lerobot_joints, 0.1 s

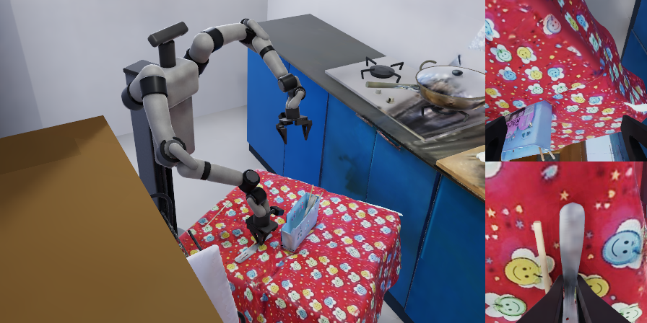R joints -42 22 -62 -74 -20 45 -60, 487 -129 12, 0 -4 -100, 99 -10 1, 10. L joints -59 81 -74 -110 -118 -37 14, 374 305 184, 30 -21 -93, 57 82 0, 89. Camera 1190 -1269 1278, -47 68 -56, 82 57 0
{"right_j1.pos": -41.7, "right_j2.pos": 22.4, "right_j3.pos": -62.1, "right_j4.pos": -73.7, "right_j5.pos": -20.1, "right_j6.pos": 45.4, "right_j7.pos": -60.1, "right_grip.pos": 11, "left_j1.pos": -59.2, "left_j2.pos": 80.6, "left_j3.pos": -73.7, "left_j4.pos": -110.4, "left_j5.pos": -118.4, "left_j6.pos": -37.2, "left_j7.pos": 13.5, "left_grip.pos": 99}

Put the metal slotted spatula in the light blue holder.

{"right_j1.pos": -42.8, "right_j2.pos": 23.8, "right_j3.pos": -62.5, "right_j4.pos": -76.2, "right_j5.pos": -19.1, "right_j6.pos": 46.4, "right_j7.pos": -61.1, "right_grip.pos": 0, "left_j1.pos": -59.2, "left_j2.pos": 80.6, "left_j3.pos": -73.7, "left_j4.pos": -110.4, "left_j5.pos": -118.4, "left_j6.pos": -37.2, "left_j7.pos": 13.5, "left_grip.pos": 99}
